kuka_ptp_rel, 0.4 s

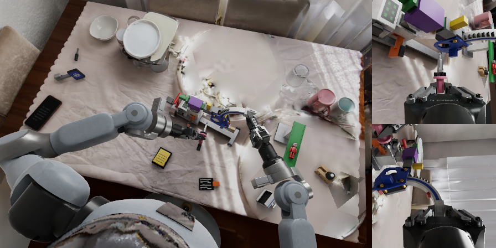R joints -72 52 9 109 -56 21 -2, 484 -55 231, 67 74 -4, 6 0 100, 20. L joints 70 -37 -4 -120 -125 29 -38, 369 58 115, 33 -65 -69, 13 -69 71, 16. Camera 100 -12 1011, 31 16 -94, 46 -89 0

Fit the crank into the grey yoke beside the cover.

R: GRIP(9.2)
L: PTP_REL {A1 -7.45, A2 0.46, A3 7.21, A4 2.93, A5 -0.42, A6 0.87, A7 1.34}
L: GRIP(0.0)
